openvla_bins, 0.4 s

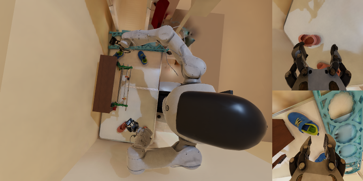R -148 -429 1089, -31 -10 95, 41 -91 4, 43. L -63 342 1080, -59 -12 80, 68 -61 41, 83. Camera 1189, 0 -4 -100

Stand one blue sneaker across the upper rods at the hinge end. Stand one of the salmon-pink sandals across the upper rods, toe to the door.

128 129 129 127 128 128 90 115 148 118 133 138 126 179
